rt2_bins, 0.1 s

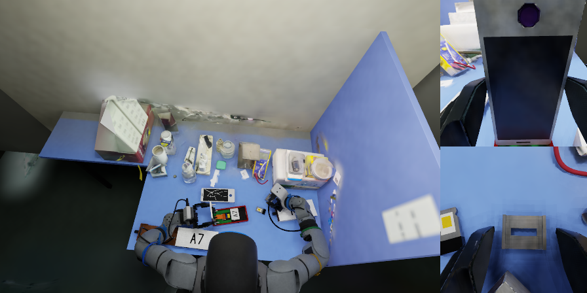R 324 -188 24, 37 50 -78, 80 -59 0, 53. L 214 78 103, 21 -97 11, -98 -22 -1, 64. Camera 6 42 1026, 50 2 -87, 8 -100 2

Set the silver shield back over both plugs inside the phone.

0 128 128 128 128 128 128 87 128 128 128 128 128 128 91
